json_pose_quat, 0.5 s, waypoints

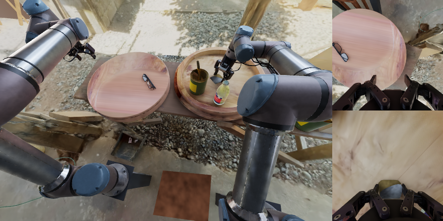R 751 -136 32, -16 18 -97, -79 -62 1, 74. L 594 670 264, 20 5 -98, -24 97 0, 87. Camera 78 0 764, 43 20 -88, 23 -97 -11
{"right": {"position": [0.751, -0.136, 0.032], "rotation": [0.049, -0.893, 0.434, 0.111], "gripper": 0.074}, "left": {"position": [0.594, 0.670, 0.264], "rotation": [0.103, -0.119, 0.987, 0.011], "gripper": 0.087}}

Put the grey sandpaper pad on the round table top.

{"right": {"position": [0.749, -0.134, 0.061], "rotation": [0.050, -0.893, 0.434, 0.110], "gripper": 0.029}, "left": {"position": [0.594, 0.670, 0.263], "rotation": [0.101, -0.119, 0.988, 0.011]}}
